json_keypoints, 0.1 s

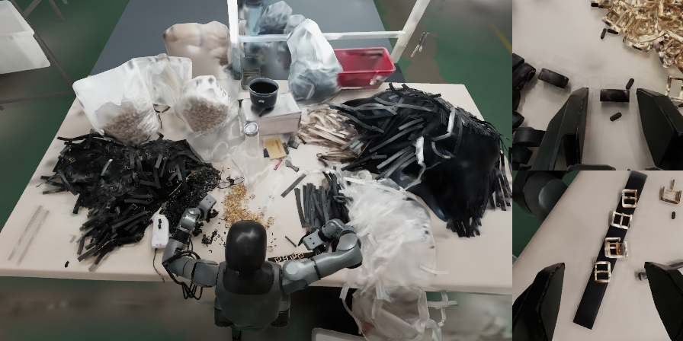R 147 -209 71, -36 54 -76, 85 53 -2, 59. L 321 195 14, 49 -41 -77, -63 -77 1, 36. Camera -153 -23 1159, 52 3 -85, 6 -100 1
{"right": {"points": [189.6, -274.3, 161.8, 113.5, -229.9, 71.3, 180.2, -188.1, 70.0]}, "left": {"points": [261.8, 244.3, 106.2, 303.3, 173.1, 14.6, 338.5, 216.2, 14.0]}}

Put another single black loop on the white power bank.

{"right": {"points": [189.6, -274.2, 161.7, 113.1, -230.0, 71.3, 180.6, -187.6, 70.0]}, "left": {"points": [260.1, 243.4, 101.7, 307.3, 180.3, 9.6, 329.2, 206.9, 9.0]}}
